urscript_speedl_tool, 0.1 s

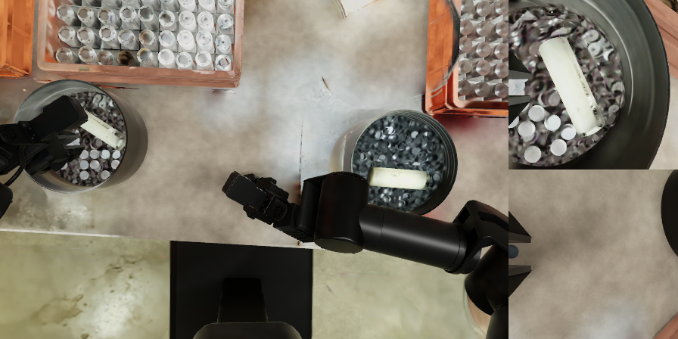R 11 831 -53, -44 86 26, 51 0 86, 23. L -336 748 37, 15 98 10, 53 1 -85, 17. Camera 867, 4 100 -2, 100 -4 0

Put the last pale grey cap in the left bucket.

speedl(in_tool([0.000, 0.000, 0.000, 0.00, 0.00, 0.00]), a=5) # right
rq_move(202) # right
speedl(in_tool([0.007, 0.007, 0.004, -0.02, -0.02, 0.00]), a=5) # left
rq_move(225) # left
